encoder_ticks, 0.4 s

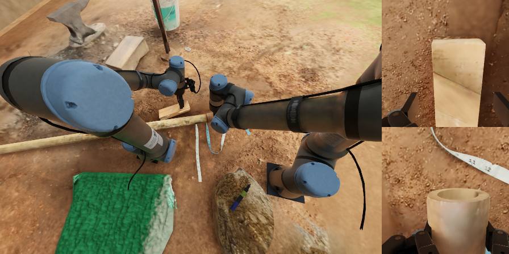R joints -21 -105 -120 -46 90 136, 295 21 52, 0 -1 -100, -93 -38 1, 55. L joints -92 -88 -134 -52 98 57, 348 274 78, -8 13 -99, -87 -50 0, 87. Camera -113 -7 767, 39 21 -90, 24 -96 -12
1809,858,681,1525,3068,3597,55,998,1048,520,1453,3158,2694,87

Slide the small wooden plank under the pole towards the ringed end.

1809,858,681,1525,3068,3597,15,1057,1109,509,1434,3117,2756,87
